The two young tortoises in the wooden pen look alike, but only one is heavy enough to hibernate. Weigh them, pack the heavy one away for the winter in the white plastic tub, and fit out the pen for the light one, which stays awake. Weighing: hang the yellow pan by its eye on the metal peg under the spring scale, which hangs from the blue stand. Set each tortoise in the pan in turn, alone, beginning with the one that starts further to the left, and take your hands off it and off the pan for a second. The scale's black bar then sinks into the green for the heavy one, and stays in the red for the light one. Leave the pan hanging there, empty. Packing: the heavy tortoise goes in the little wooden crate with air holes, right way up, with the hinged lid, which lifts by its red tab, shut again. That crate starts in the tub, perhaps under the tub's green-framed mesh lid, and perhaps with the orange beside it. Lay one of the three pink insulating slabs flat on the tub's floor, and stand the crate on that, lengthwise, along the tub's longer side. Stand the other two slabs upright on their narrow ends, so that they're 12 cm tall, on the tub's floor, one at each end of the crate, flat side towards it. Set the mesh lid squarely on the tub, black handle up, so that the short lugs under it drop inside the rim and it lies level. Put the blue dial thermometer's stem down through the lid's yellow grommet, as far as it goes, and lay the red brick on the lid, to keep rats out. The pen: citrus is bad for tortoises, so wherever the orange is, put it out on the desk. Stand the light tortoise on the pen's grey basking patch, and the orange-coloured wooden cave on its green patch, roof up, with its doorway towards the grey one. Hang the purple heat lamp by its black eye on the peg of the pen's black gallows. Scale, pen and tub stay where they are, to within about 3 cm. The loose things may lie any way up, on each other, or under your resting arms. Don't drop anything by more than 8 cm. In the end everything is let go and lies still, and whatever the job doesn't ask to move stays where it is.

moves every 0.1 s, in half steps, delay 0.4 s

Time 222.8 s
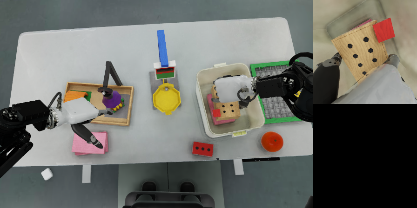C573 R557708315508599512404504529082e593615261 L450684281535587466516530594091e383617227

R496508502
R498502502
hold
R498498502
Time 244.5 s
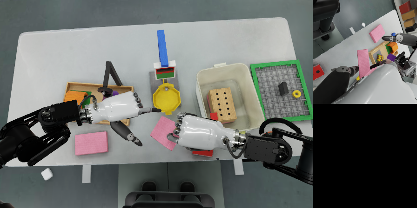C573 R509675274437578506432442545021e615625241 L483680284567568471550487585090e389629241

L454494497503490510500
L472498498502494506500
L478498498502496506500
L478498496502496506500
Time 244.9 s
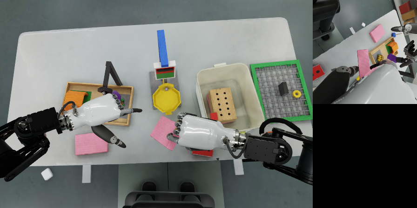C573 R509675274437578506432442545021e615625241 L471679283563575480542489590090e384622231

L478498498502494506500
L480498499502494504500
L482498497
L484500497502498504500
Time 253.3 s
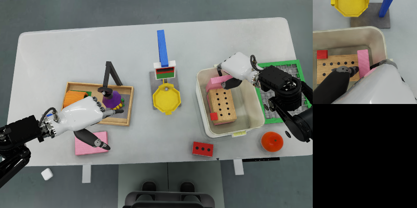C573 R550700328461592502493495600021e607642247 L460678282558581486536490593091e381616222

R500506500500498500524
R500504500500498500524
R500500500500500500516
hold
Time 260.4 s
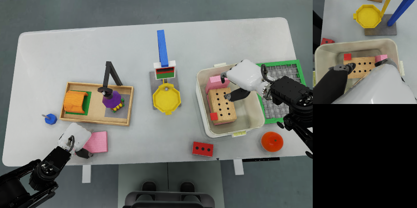C573 R550684314461592501493495600038e617634237 L427728275501600497495503600073e381637215

L501482510
L499494508
L499494508
L499494508
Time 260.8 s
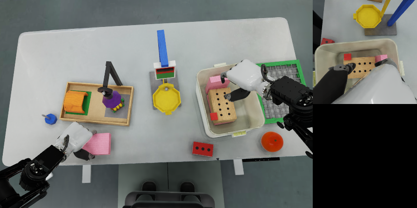C573 R550684314461592501493495600038e617634237 L432718275512599497503503600073e380632214

L499494508
L500494506
L500496504
hold
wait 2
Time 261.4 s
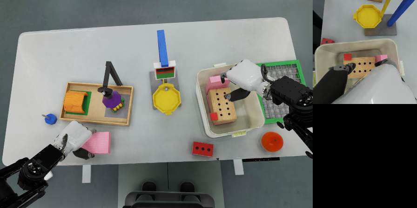C573 R550684314461592501493495600038e617634237 L432718276512599497502502600073e380631214

hold
L514500503500502494490e502504504
L548500508497506482490e503516516
L591498513492512467490e510532533
L633484524491522453490e516542553
L662464528494530443490e525544572
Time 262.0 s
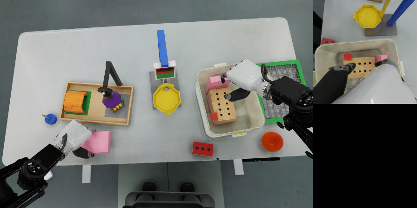C573 R550684314461592501493495600038e617634237 L433717277514599498503501600073e380632216

L674442529496536440490e536538585
L675422523498540444490e545528596
L661408516504544450490e553514598
L640406504507544456490e555502590
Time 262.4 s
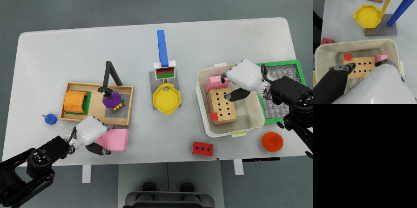C573 R550684314461592501493495600038e617634237 L457714280543590488518504598073e383637224

L610418498509540467490e554492578
L579436496508530477490e546488560
L546462495505518486490e529490536
L518488497502508496490e513496515
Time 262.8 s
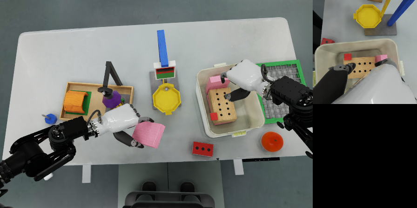C573 R550684314461592501493495600038e617634237 L489697283567568472545492589073e392641241

L504500498
hold
hold
hold
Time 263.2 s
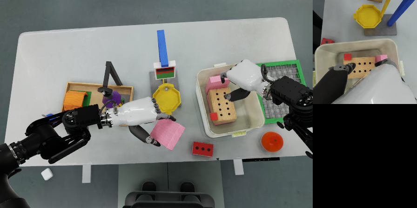C573 R550684314461592501493495600038e617634237 L500687282570562465556483581073e398639250

R496498500502498500500e500500500
R482490497508492505500e502496498
R464480493513482509500e502492498
R451470484517474511500e504488496
R440458475523468514500e504486496
R433454461527462516500e507484492
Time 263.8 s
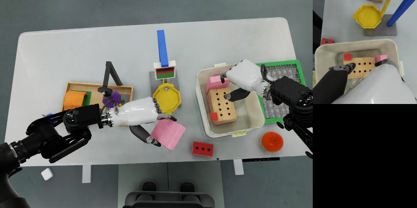C573 R549684314459591503491493599038e617633237 L500688282570562464556483581073e398639250

R432452447527456516500e507482492
R435452433527452516500e507482492
R442454423529450516500e507482492
R450460414527450514500e507482490
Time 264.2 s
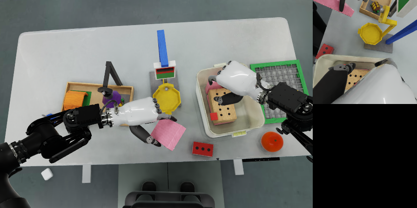C573 R537677308449586506470476593038e618631236 L500688282570562464556483581073e399639250

R460466413525454512500e505482490
R472472416521458510500e505484492
R481478426518464507500e505486492
R488484445516474507500e502490494
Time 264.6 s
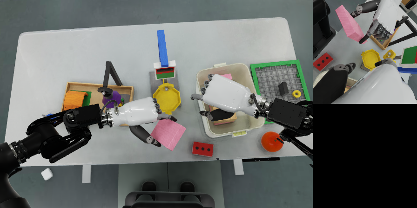C573 R524668292438578501445456571038e619628234 L500688282570562464556483581073e399639250

R494490467510484505500e502494496
R499496486504494500500e500498498
hold
hold
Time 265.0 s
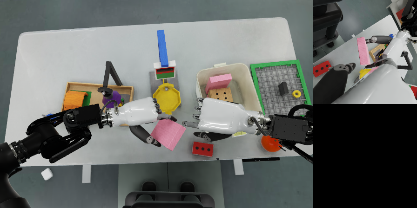C573 R520664277433574495433444548038e620625233 L500688282570562464556483581073e399639250

hold
hold
R492510499
R484518499
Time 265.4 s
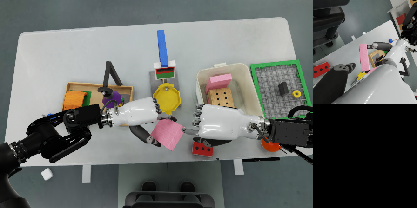C573 R519663275433574494432443546038e620625233 L500688282570562464556483581073e399639250

R480520497
R482518495
R488512497
R488512497
R488514499
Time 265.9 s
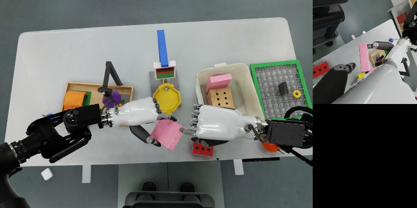C573 R517666275434575495432443545038e619627234 L500688282570562464556483581073e399639250

R488514497
R488512497
R488510497
R490510497
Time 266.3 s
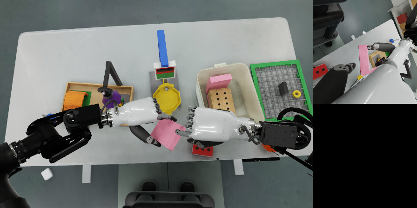C573 R515668275434575494432443545038e618629235 L500688282570562464556483581073e399639250

R492510497
R492508499
R494506500
R494506500
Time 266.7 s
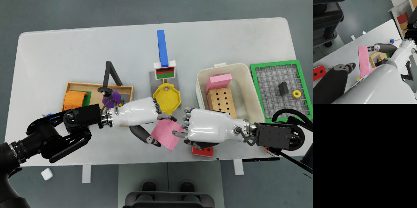C573 R513670275434575494432443545038e617630237 L500688282570562464556483581073e399639250

R494508500
R492508497
R492508497
R492508497
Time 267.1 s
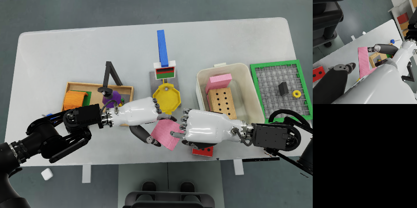C573 R512672275434574494432443545039e617632238 L500688282570562464556483581073e399639250

R492508499
R494508500
R494508500
R494506498
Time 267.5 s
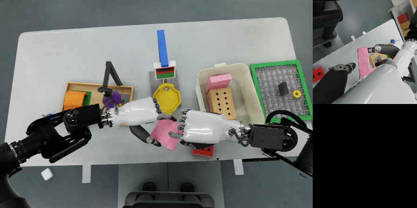C573 R511673274434574494432443545039e616633238 L500688282570562464556483581073e399639250

R496504498500500500469
R498502498500498500469
R498500500500498500487
R498500500500500500491
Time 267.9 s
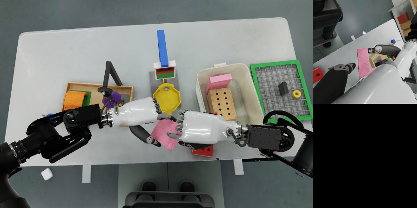C573 R510674275434574494432443546039e615634239 L500688282570562464556483581073e399639250

R498500500500500500491
R500500500500500502491
hold
hold
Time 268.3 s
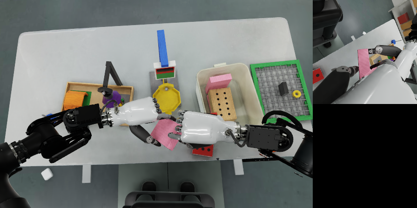C573 R509675274434575494432443545021e615634239 L500688282570562464556483581073e399639250

hold
hold
L500500500500500500524
L500500500500500500524
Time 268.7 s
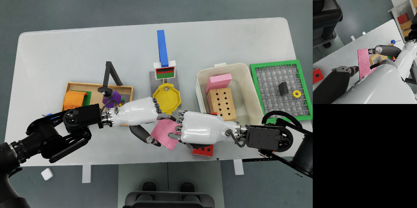C573 R509675274433574494432442545021e615634239 L500688282570562464556483581073e399639250

L500500500500500500515
hold
hold
hold
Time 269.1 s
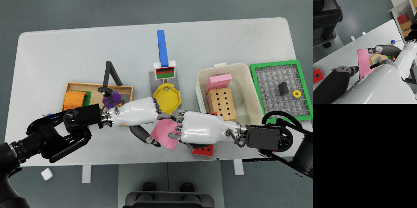C573 R509675274433574494432442545021e615634239 L500688282570562464556483581089e399639250

hold
L479484510
L458466521
L440462526502492504500
L435468517503486508500
L432480503505484514500
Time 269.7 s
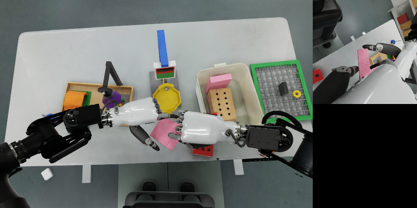C573 R509675274433574494432442545021e615634239 L499687281570562463557484581090e397638249

L428488497505482516500
L426492496505484516500
L424494498505486516500
L432492499505486516500
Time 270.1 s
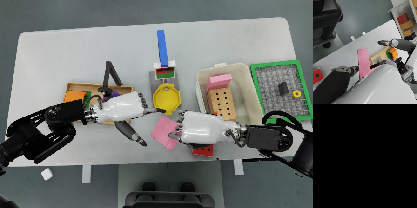C573 R509675274433574494432442545021e615634239 L487681284569566469552485584090e391631243

L442494498503486514500
L452494496503488510500
L472498498502494506500
L476498498502496506500
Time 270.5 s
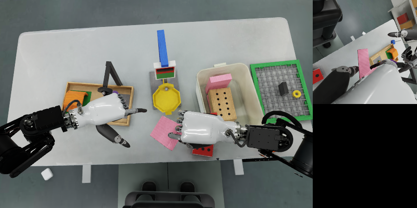C573 R509675274433574494432442545021e615634239 L473679284564574478544488589090e385623233

L476498496502494506500
L476498498502494504500
L480500499500496504500
L482502497500496504500
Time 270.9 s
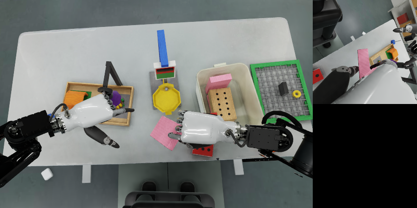C573 R509675274433574494432442545021e615634239 L467678283561578482540489591090e382619227

L482500497
L482500497502496504500
L482502499502496504500
L490502497
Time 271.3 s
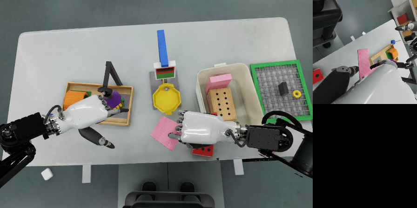C573 R509675274433574494432442545021e615634239 L463678283559579485538489592090e382617224

L496502498
hold
hold
hold
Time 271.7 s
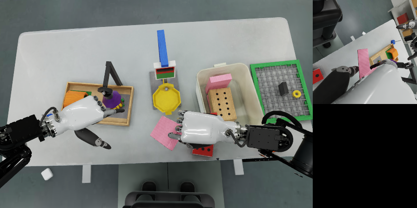C573 R509675274433574494432442545021e615634239 L460678283558581487536489593090e381616222

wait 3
R507496509496504498490e502494496
R530490528489518491490e513480485
R562480551481532485490e524460468
R588472557475542482490e530446452
R603466548469546482490e530438442
R604462530467544482490e527436436
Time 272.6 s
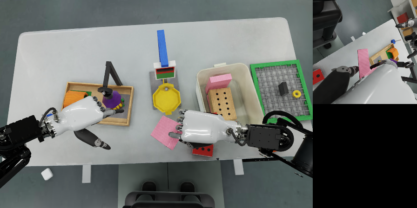C573 R511674276434575494433446551021e617632237 L460678282558581487536489593090e381616222

R593462513471538484490e521442437
R572468499477530488490e512454447
R544480495487518491490e507470464
R520492497496508496490e503486484
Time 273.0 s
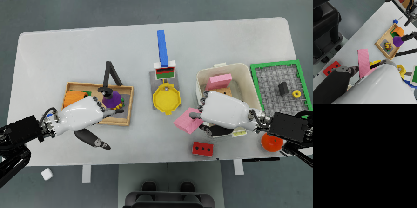C573 R529667285442581494448469580021e621623228 L460678282558581487536489593090e381616222

R506496500
hold
hold
hold
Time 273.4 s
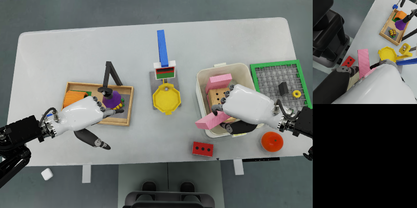C573 R539663284445583493459481589021e623616221 L460678282558581487536489593091e381616222

R509502509496504498490e500498504
R530506524484518493490e498492506
R555506540475532488490e495484508
R571498543469538486490e495478508
R573488538469538486490e494476506
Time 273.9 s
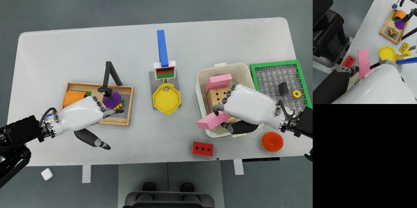C573 R540663285445583492460482590021e623615220 L460678282558581487536489593091e381616222

R560480527477530488490e496480504
R537480515487518491490e496486502
R516488507496508496490e498494500
R504492504
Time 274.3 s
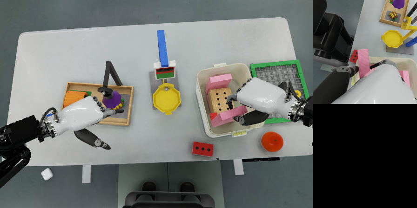C573 R553666291450585484484509598021e623612221 L460678282558581487536489593091e381616222

hold
hold
hold
hold
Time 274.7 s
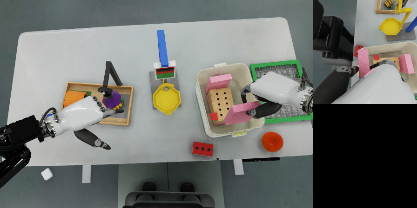C573 R557663293452586484492514599021e622610222 L460678282558581487536489593091e381616222

R500514500
R500526500
R500532498
R498532500
R498524500
R498524498
